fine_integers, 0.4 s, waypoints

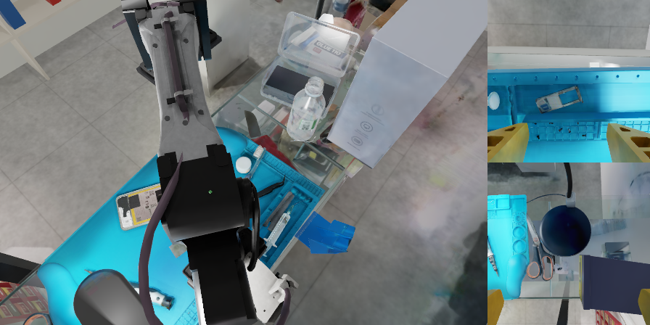R 276 -355 313, 50 0 -86, -1 -100 0, 94. L 442 9 41, 19 -1 -98, 3 -100 1, 55. Camera 493 -36 560, -29 35 -89, 76 65 1
27556,-35483,31341,30332,-140,8177,9395,44154,922,4112,31194,477,2912,5548

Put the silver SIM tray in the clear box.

27571,-35478,31361,30331,-139,8193,9400,44845,2148,3682,31279,754,3089,5640
